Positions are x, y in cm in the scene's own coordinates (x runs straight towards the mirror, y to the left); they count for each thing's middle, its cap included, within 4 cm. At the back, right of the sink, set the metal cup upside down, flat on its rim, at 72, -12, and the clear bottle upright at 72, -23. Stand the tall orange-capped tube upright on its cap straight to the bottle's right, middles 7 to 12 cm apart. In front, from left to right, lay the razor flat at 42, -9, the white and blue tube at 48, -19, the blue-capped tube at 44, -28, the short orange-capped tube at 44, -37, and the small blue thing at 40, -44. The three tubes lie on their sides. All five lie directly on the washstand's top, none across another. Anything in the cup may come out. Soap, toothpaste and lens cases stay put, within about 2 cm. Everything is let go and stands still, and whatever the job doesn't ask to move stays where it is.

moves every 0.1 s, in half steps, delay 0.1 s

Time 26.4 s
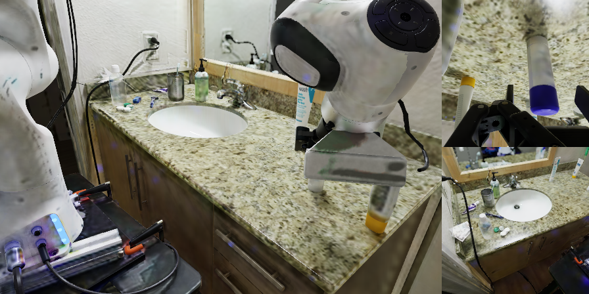C525 R556567383514572568402501520070e450451365

R491510493
R493504494
R493502494
R493502494
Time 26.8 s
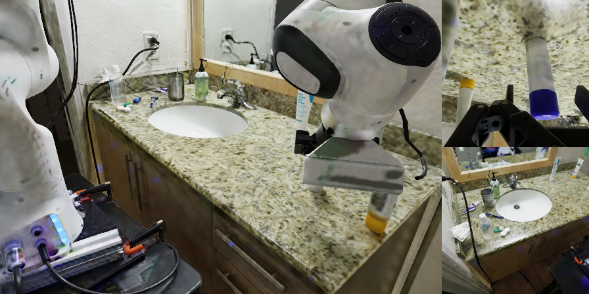C525 R556568383514571569402500520070e451452365

R491502493
R491504493
R491504493
R493504494
R493504496
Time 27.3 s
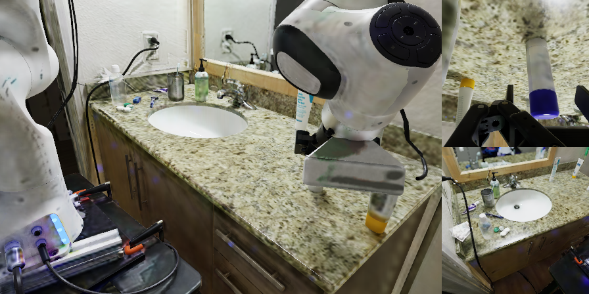C525 R556568383514571569402499520070e451452365

R493504496
R493504496
R493504496
R494512513
R498522529
R501536548
R502546559
